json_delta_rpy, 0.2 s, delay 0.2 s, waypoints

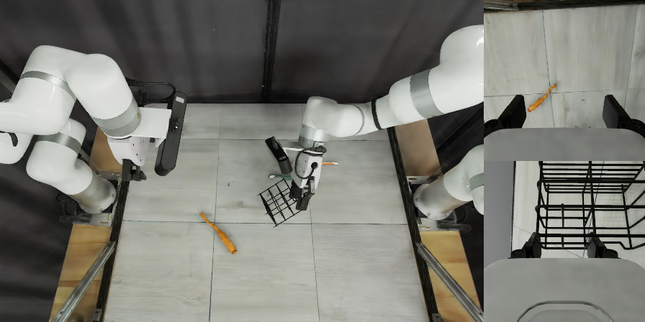R -40 -93 117, -68 14 -72, 74 16 -66, 58. L -15 297 327, 0 2 -100, 100 -5 0, 89. Camera -328 64 981, 43 1 -90, 2 -100 0

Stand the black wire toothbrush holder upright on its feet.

{"right": {"position": {"x": -63.9, "y": 21.5, "z": 23.2}, "rotation": {"roll": -31.2, "pitch": 0.4, "yaw": -33.3}, "grip": 0.18}}
